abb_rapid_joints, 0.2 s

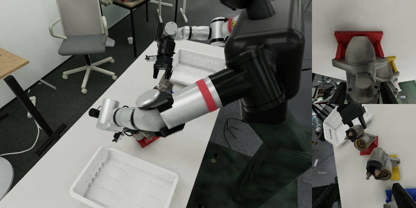R joints -56 -38 26 -76 -89 80 -123, 387 -57 242, -14 70 -70, 83 -31 -47, 89. L joints -69 48 -72 -43 126 67 33, 387 208 129, -16 -55 -82, 92 -39 8, 53. Camera 41 691 913, 31 -61 -73, -89 -45 0
T_ROB_R: MoveAbsJ [-55.6,-38.1,26.3,-76.0,-89.4,79.7,-122.9], vmax, fine, tool0;
T_ROB_R: g_MoveTo 89.0;
T_ROB_L: MoveAbsJ [-68.7,48.3,-71.6,-42.6,126.0,66.8,33.3], vmax, fine, tool0;
T_ROB_L: g_MoveTo 52.5;

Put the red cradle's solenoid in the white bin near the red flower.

T_ROB_R: MoveAbsJ [-62.9,-30.4,29.5,-72.9,-84.0,82.1,-113.6], vmax, fine, tool0;
T_ROB_L: g_MoveTo 11.2;
